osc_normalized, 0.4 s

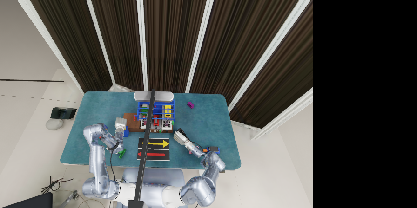R 483 -211 52, 67 -22 -71, 31 95 0, 11, tips -18 100 100, -38 112 129, -34 77 77, -48 82 64, -65 80 58. L 456 250 110, -1 0 -100, 100 3 -1, 12, tips -6 103 109, 12 111 144, 13 82 72, 32 78 72, 49 80 66. Camera -93 -35 1273, 56 3 -82, 5 -100 0

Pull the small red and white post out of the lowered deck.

[0.007, -0.010, -0.061, 0.008, -0.005, -0.010, 1.00, 0.000, 0.000, 0.000, 0.000, 0.000, 0.000, 0.000, 0.000, 0.000, 0.000, 0.000, 0.000, 0.000, 0.000, 0.000, 0.000, 0.000, 0.000, 0.000, 0.000, 0.000, 1.00, 0.000, 0.000, 0.000, 0.000, 0.000, 0.000, 0.000, 0.000, 0.000, 0.000, 0.000, 0.000, 0.000, 0.000, 0.000]
